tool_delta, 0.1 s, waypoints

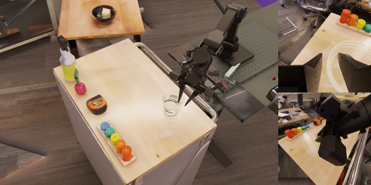R 173 787 618, -45 62 -64, -86 -11 50, 25. Camera 920, 0 76 65, 100 0 0

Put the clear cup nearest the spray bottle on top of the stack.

R520505449500500500501
